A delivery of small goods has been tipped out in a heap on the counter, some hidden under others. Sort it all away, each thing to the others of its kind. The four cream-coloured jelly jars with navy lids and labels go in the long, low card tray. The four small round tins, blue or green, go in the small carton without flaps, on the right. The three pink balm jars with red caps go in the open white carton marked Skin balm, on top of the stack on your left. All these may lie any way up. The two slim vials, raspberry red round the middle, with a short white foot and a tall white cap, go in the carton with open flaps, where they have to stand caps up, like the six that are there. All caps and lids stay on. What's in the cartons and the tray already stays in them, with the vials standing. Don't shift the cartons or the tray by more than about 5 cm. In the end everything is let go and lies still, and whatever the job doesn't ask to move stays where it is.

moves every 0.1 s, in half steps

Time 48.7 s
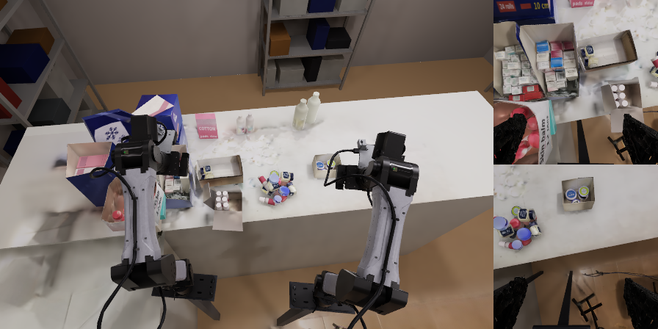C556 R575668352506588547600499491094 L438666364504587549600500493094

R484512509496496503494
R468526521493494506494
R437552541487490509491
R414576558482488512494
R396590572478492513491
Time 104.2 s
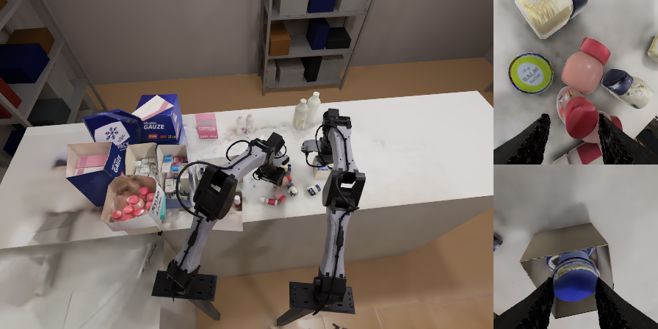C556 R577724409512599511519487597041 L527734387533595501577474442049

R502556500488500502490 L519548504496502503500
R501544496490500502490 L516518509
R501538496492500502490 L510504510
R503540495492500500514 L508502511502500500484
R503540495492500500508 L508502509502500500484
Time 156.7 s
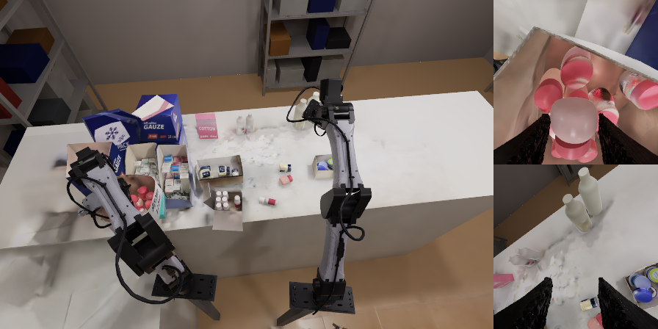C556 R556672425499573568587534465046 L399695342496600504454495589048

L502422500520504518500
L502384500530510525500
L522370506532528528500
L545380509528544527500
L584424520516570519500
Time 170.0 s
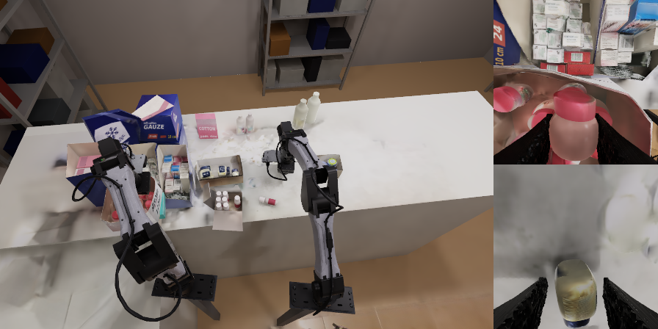C556 R536738409502599516507483598055 L408694358493596526600505508040

R502504502 L502514500493500495490
L502510498
L504504497
L504500497
L503498495
L503498495
L504498497
L502498498
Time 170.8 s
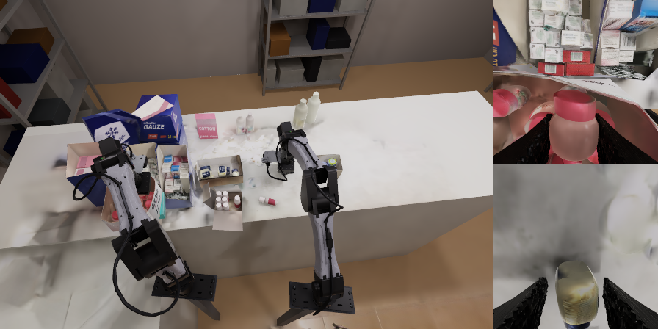C556 R536739409502599516507484598055 L408695359494597524600504507040

R500500502500500500472 L502498498500500500514
R500500500500500500472 L500498498500500500508
R500500500500500500485 L500498500500500500507
hold
hold
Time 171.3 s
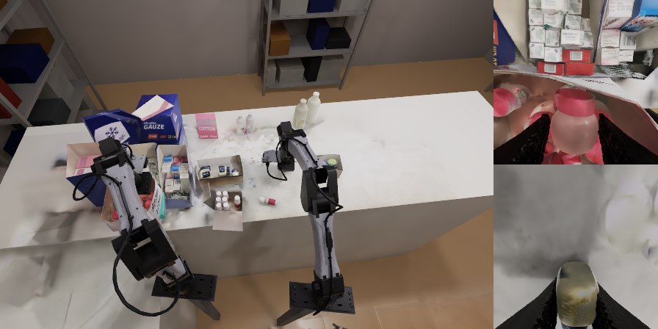C556 R536739409502599516507483598029 L408696358494597524600504507048

hold
hold
R500486498502500500471 L500482500507500503500
R500472498506500501471 L500468502511500506500
R496442499509502504473 L498434502521500514500
R489410498514502507473 L498404500533500520500
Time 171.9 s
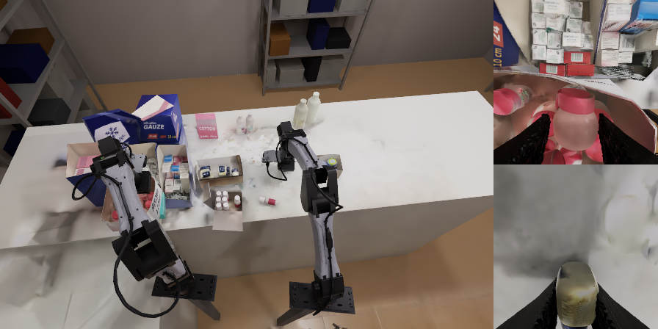C556 R536739409502599517507483598028 L408692359493596527600506508048

R457372499517498515473 L500380500540500525500
R427336501523492522490 L502376498540500525500
R388324500524488530490 L502402498532500518500
R358332492523484534490 L500428500523500514500
R339370482515480536490 L502460500514500507500
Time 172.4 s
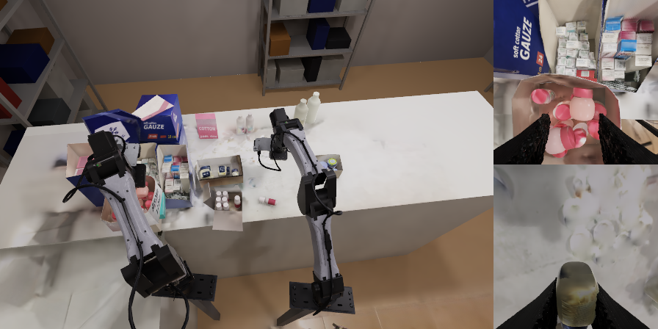C556 R521717413491595530502470595028 L408675359482588545598515510048

R334406477509478535490 L500474500509500506500
R332458477505480536490 L500480500509500504500
R335510481499480535490 L500480500509500504500
R348552484494484532490 L500480500509500504500
R355558499499486533490 L500480500509500506500
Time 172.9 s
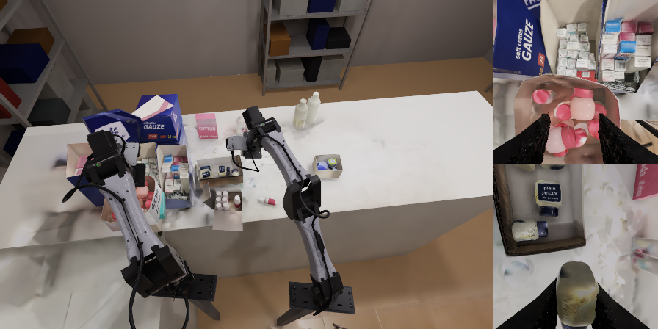C556 R492713409472591531492466594028 L408674358482587545598516510048

R385538507502490530490 L500480500507500505500
R408524509504494528490 L498484502507500505500
R440510508502498522490 L497492505
R460500506502500518490 L497496505
R472500502501500514490 L497498505
